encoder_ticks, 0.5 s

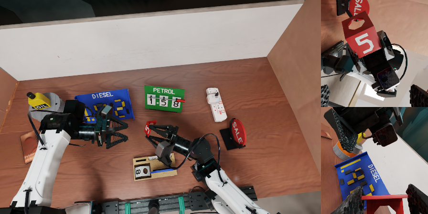R joints 26 58 21 43 -36 -45, 248 -23 277, 48 88 7, 56 -37 75, 43. L joints -5 87 78 -79 78 -14, 250 68 302, -6 -97 -22, 21 -22 95, 76. Camera 49 -50 878, 45 -3 -89, -10 -99 -2
2343,2709,2289,2533,1640,1537,43,1989,3038,2935,1145,2939,1890,76

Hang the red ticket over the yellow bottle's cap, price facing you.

2351,2762,2287,2669,1534,1396,32,1989,3038,2935,1143,2939,1892,75
